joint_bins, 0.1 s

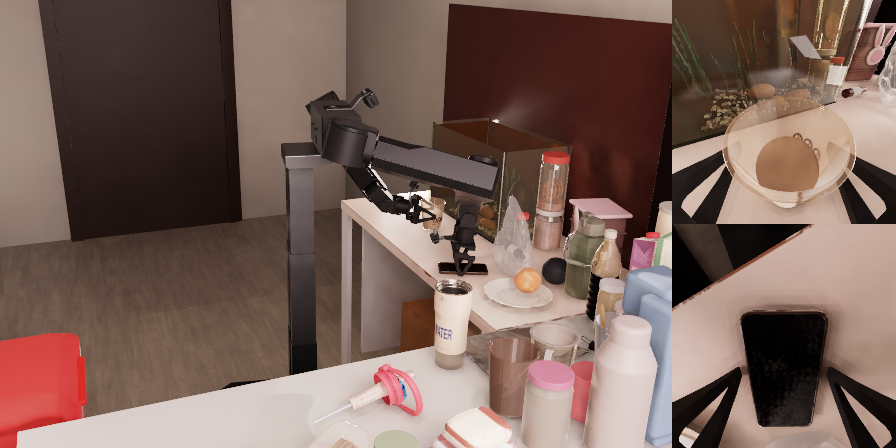R joints -75 16 113 -85 14 63 -5, 496 -73 13, -8 2 -100, 25 97 0, 98. L joints 28 -62 -84 100 74 29 36, 516 315 61, 96 -22 -18, -23 -97 -1, 99. Torso joints 35. Base. Camera -206 -2019 896, 15 93 -34, 99 -16 0

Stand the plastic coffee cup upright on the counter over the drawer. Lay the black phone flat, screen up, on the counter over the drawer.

128 128 128 128 128 128 128 237 128 128 128 128 128 128 128 241 128 128 128 128
